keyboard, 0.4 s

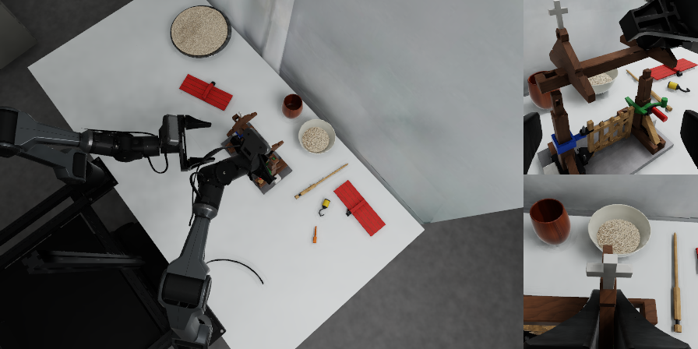R 17 909 304, 57 66 49, 65 -1 -76, 8. L -156 909 336, 95 27 13, 13 -1 -99, 99. Camera 1132, 0 97 26, 100 0 0

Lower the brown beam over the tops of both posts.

R> x8
